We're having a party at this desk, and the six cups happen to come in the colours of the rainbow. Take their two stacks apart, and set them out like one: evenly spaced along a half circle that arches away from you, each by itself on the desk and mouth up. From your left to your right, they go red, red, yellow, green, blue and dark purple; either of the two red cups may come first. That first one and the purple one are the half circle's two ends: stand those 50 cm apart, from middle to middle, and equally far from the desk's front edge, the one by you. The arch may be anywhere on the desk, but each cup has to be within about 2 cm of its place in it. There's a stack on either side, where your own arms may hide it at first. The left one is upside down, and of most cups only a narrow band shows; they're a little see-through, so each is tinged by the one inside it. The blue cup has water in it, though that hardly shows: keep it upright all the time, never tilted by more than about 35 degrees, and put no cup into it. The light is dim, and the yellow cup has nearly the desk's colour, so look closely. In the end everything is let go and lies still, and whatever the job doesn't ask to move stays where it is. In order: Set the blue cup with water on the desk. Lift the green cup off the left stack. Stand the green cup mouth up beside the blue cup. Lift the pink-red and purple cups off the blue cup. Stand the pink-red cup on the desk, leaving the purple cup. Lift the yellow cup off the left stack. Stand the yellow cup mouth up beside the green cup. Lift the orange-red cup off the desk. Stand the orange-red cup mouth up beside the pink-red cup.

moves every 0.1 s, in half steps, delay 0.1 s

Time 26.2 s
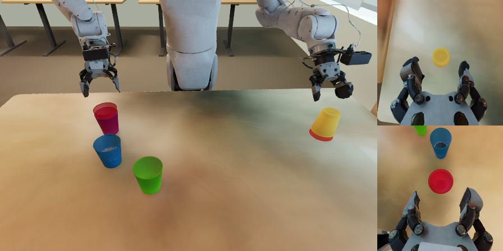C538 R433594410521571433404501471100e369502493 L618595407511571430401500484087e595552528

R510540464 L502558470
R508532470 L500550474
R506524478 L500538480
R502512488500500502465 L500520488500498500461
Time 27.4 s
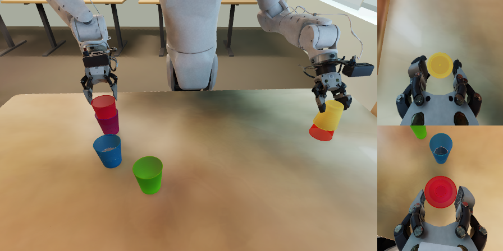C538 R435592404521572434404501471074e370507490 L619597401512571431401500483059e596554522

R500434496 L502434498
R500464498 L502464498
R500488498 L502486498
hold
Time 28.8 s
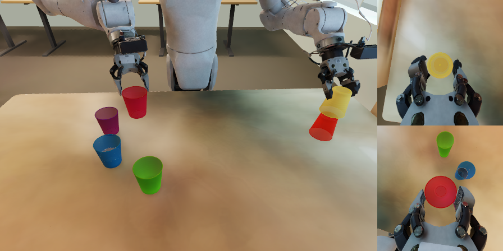C538 R466582395525572435407500464074e381530474 L619587400512570430401500483059e598553522

R636516471498490498490e603586433
R638520493500492496490
R640522513502490498490
R638520517500488500490
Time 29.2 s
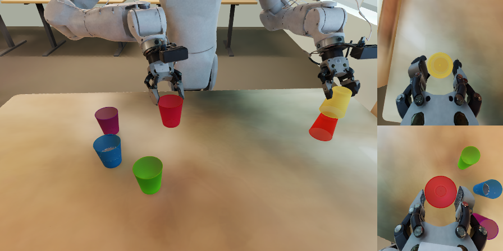C538 R493586390530571436409500458074e401546459 L619587400512570430401500483059e598553522

R638520527500488500490e614554481
R634520531500490500490e618556499
R636526541504492498490
R634524541502490500490
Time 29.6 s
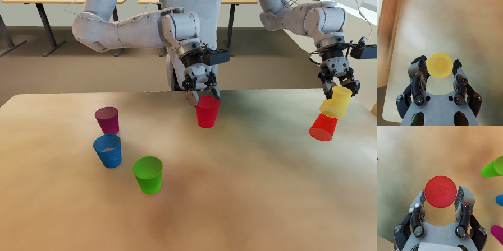C538 R521589395534570438413500451074e423555454 L619587400512570430401500483059e598553522

R636522541502490500490e620530521
R634520537500490500490e624530537
R622530541504492498490
R610532535502494500490
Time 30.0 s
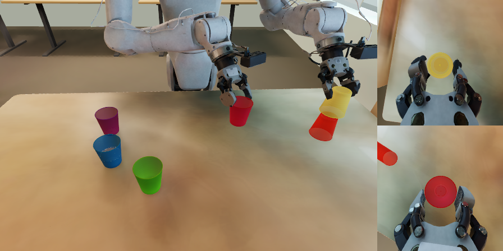C538 R548594402539570440416500445074e446560457 L619587400512570430401500483059e598553522

R564546523
R526558512e530518548
R502554504e514520546
R502538508
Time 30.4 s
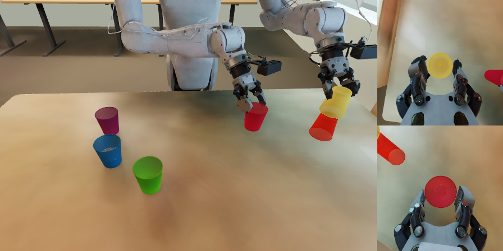C538 R559602406540570441418499443074e458562463 L619587400512570430401500483059e598553522

R502516502502500498531
R500508502502498500531
R498502500500500500522
R498502500500500500505
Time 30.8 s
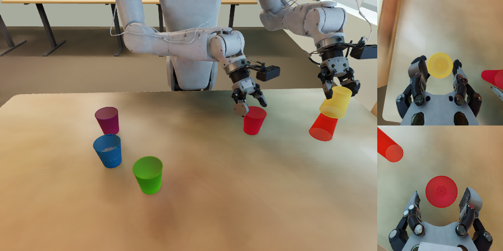C538 R560606406541571442418500443099e459563466 L619587400512570430401500483059e598553522

hold
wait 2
R500474502 L482498492500500510490
R500448500 L464494486500502518490
R484424482504506482500 L436486473496502532490
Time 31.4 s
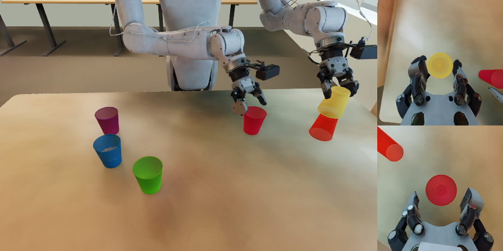C538 R559605407540572443418500443104e458563466 L618587400510571430401497483059e598553521

R466418468508510466500 L414484465496502544490
R444440456512516456500e446530548 L404480459496504550490
R438460455516516448500e449534570 L402478457494504550490
R430476455520518446500 L402478455494504550490
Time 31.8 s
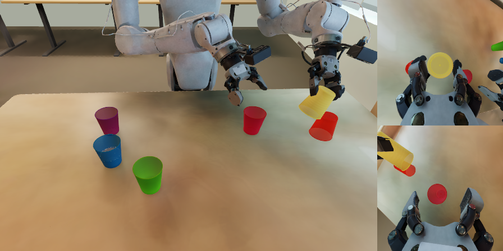C538 R553588400554563444418526449104e450566469 L599582393484568428408464487059e593558514

R428476451518520448500 L400480457496504552490
R432474451518520450500 L400480457496504552490
R432474451520520450500 L398480457496504552490
R430474451518518448500 L398480457496504552490
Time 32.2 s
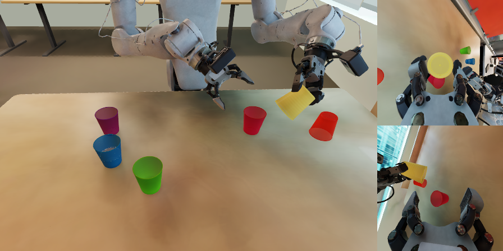C538 R540582390569546444430563465104e443570481 L578578385458554427428432491059e585563505

R428474449518518448500 L398480459496504552490
R428478449518520448500 L398480457496504552490
R432476451518520448500 L398480457496504552490
R434478453518518450500 L400480459496504552490
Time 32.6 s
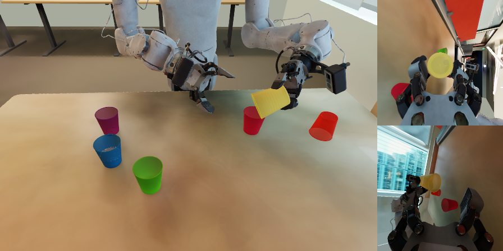C538 R526574380576524440458589482104e443571488 L557573376440531427458409495059e573566497

R436476451518518450500 L402480461496504550490
R444482460516514456500 L416484467498502542490
R452484466514512462500 L430486471498502534490
R466490476510508474500 L450490480498502524490
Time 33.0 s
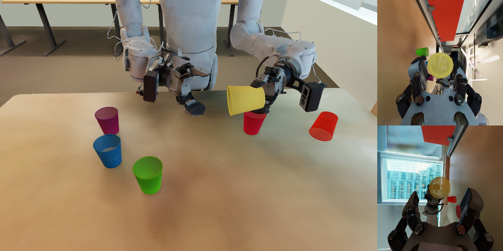C538 R514569372574505433490599496104e448571490 L540569369432508428490400499059e561566491

R478494484506506482500 L462494486498502518490
R492498492504504492500 L480498492500502510490
L492500496
hold
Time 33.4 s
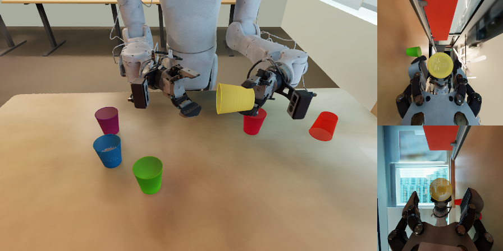C538 R509568369572500430500600500104e450571490 L534568367430500428501400500059e557566488

hold
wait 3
R516498496500498500492
R532498494498498498492
R548498492498500498495
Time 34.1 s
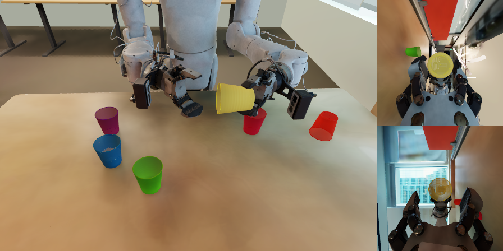C538 R512568368572500431500600500099e451571490 L534568367430500428501400500059e557566488

R554500492
R546496494
R532496494
R516498496500498500465e490500488
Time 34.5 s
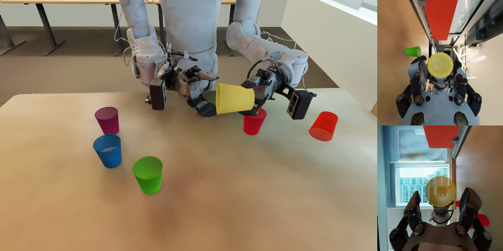C538 R521567367572499431501600500096e455570488 L534568367430500428501400500059e557566488

R506498498500498500465e484502490
R500502498500500502478
R500500498498500500486
R500500498498500500486
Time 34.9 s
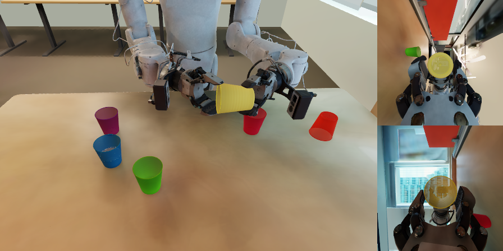C538 R522567367572499431501600500076e454570487 L534568367430499428501400500059e557566488

R498500498500500502486
R498500500
hold
hold
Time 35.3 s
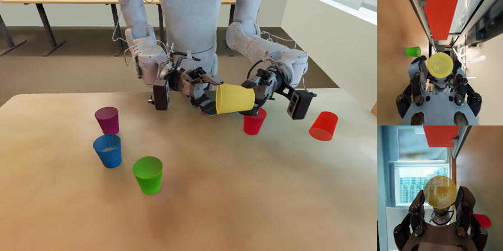C538 R522567367572500431501600500076e454570486 L534568367430500428501400500059e557566488

hold
L500500500500500500533
L500500500500500500533
L522500500500498500524
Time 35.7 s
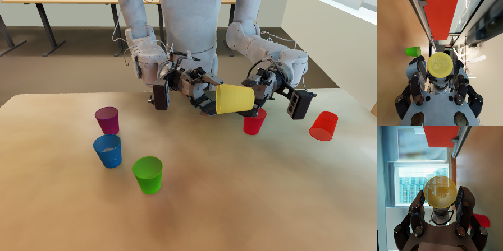C538 R522567367572500431500600500076e454570486 L534568367430500429501400500076e558566488

L546500500500498500506
R500508494498498510490 L588502503500498496500
R498514490496496520490 L614504507500498492500
R496524482494494538490 L616516521502496472500
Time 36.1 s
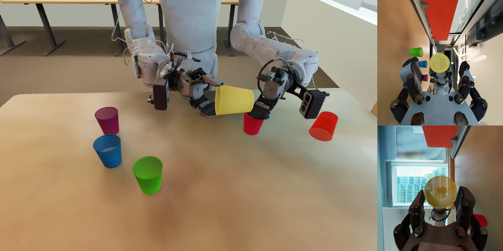C538 R522568366573503431495600499076e452570485 L545568368430501429499400499091e563566488

R496532476492492550490 L604528537502494456500
R496530472490492554490 L592534549504496450500
R496532472490490556490 L584536553504496448500e566490559
R496532472490490556490 L582532553504496446500e561488563
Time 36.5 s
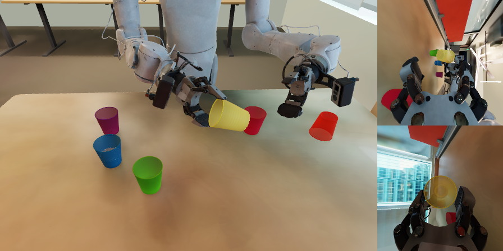C538 R521575361571525434460591492076e446569476 L565574375436524427469405497091e576565494

R494534470490492556490 L578536553506496446500
R496534472490490556490 L580532551504494446500
R494534472492490558490 L580532553504496446500
R492532470492492558490 L580532553504496448500
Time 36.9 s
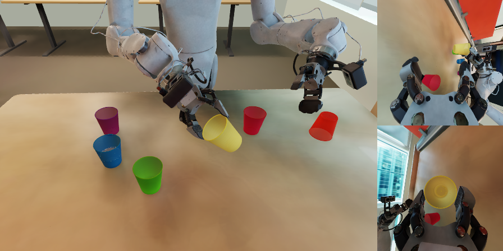C538 R519583356559548436427567483076e441564463 L582582386453549427434425492091e586562506

R494532470490490556490 L580532553504496448500
R494534470490490556490 L578532553504496448500
R492534470490492558490 L578532553504496448500
R496534472492492554490 L576530553504496450500
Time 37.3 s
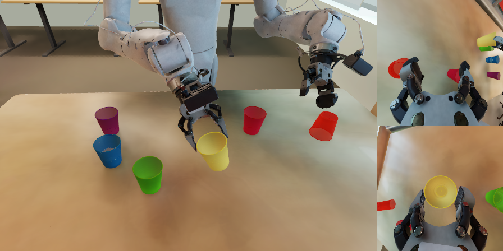C538 R517591350539565434408530475075e442557452 L599589396479565427411457487091e591558517

R498536474492492550490 L574530551504496450500
R498548484496494532490 L562526545504498458500
R500560494500498514490 L548522538504498466500
R496552498 L534516526504498476500
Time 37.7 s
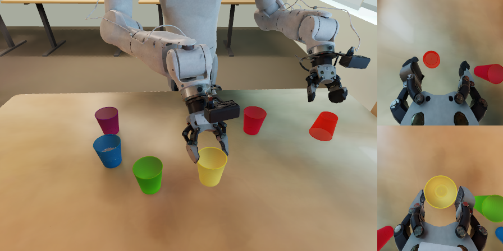C538 R517600345523570432405502470075e448551445 L614595405504570429402489484091e593553527

R500536504 L520512518502500484500
R502518504500498500530 L510504508500500492500
R502510504500498500530
R500506502500500500521
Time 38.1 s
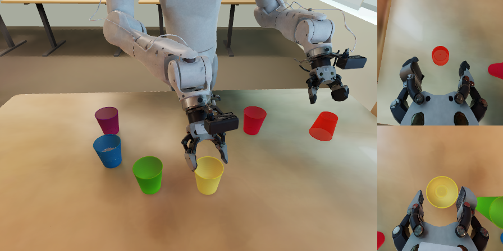C538 R517605345522570432405500469091e450551446 L618597409512571430401500483091e593552530

R500504502
R500504502
R500504502
R500504502
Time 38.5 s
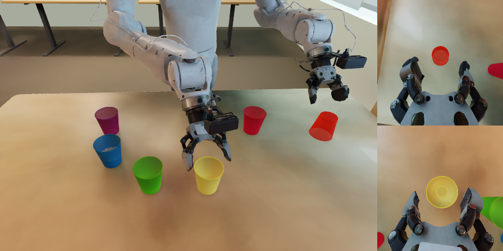C538 R517606345522570432405500469104e450551446 L617597409512571430401500483091e593552530

hold
hold
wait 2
L502518488500500500493
L504536478500500500493
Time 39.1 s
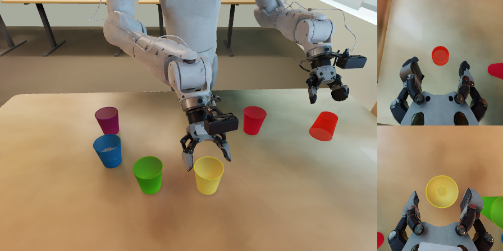C538 R516606345522570432405500469104e450551446 L617598408512571430401499483090e593552529

L506550470500500500495
L506556466
L504548472
L502536476
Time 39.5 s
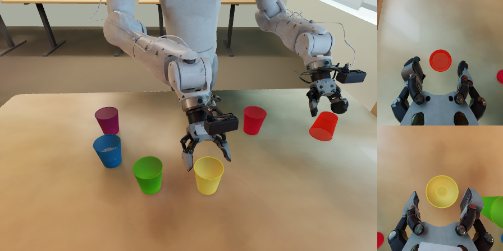C538 R516606345522570432405500469104e450551446 L619607403512571430401499483085e593554524

L502518486500500500462
L500506494500502500462
L500502498500502500475
L502502498500500500487
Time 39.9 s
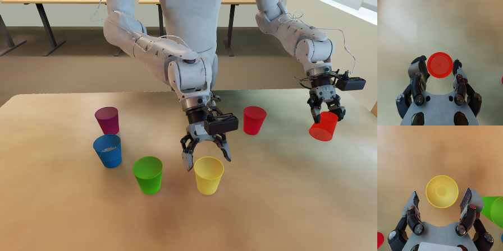C538 R516606345522570432405500469104e450551446 L619611401511571430401499483059e594555521

L502480498500500500487
L500460500500500500487
L502430498
L502414498
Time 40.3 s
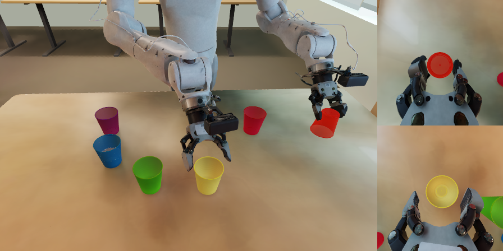C538 R516606345522570432405500469104e450551446 L618607401511571431401499484059e594555521

L504420496
L504434498
L502466500
L502486498
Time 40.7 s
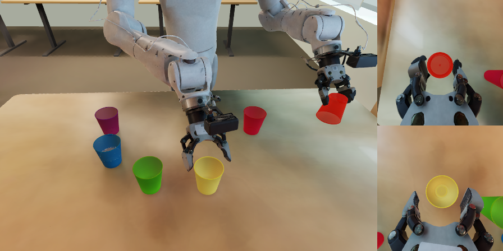C538 R516606345522570432405500469104e450551446 L619592400511571430401499484059e597553522

hold
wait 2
R500474500 L484494494498500508490
R500450500 L466490488498500518490
R498422502500502482500 L438482473496502532490
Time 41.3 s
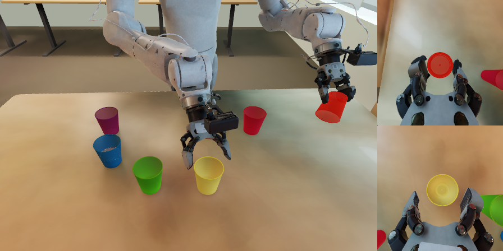C538 R517604346522571433405500470104e448552446 L616591400508571430401495484059e596554521

R496412510504504466500 L416476463496504542490
R488434520506508454500 L406472457494504548490
R490456526506510448500 L402472455494504550490
R486470530508510446500 L402474457494504552490
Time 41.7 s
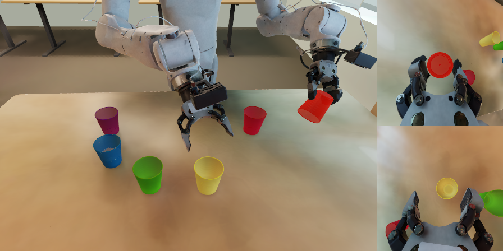C538 R516589349537566435407527474104e441555450 L598586393484568428408464487059e592558514

R486468528508508444500 L402472457494504552490
R484468528508508444500 L402474457496502550490
R484470528510510446500 L400472457496502550490
R486470528510510446500 L398472457496504552490
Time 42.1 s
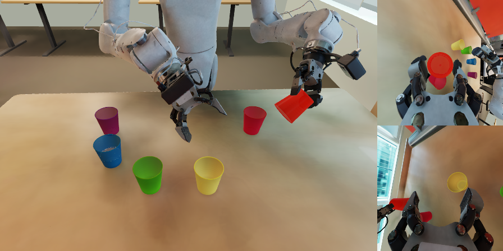C538 R515582355558550436425563481104e437563462 L578580385459554426427432491059e584563506

R486468528508510446500 L398474457496504552490
R486470528508510446500 L398474457494504552490
R486470528510510446500 L398474457494504552490
R486470528510510446500 L402474459496504550490
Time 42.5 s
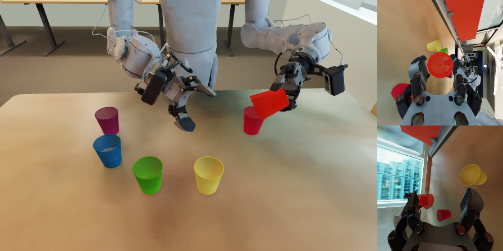C538 R513575361570529435455589491104e440569475 L557575377440531426458409496059e573566498

R486470528508510448500e541512562 L406474461496504550490
R488476524508508456500e540508554 L420478467496504542490
R490480520508508460500 L432482471498504534490
R490484514504506472500 L450486478498502524490
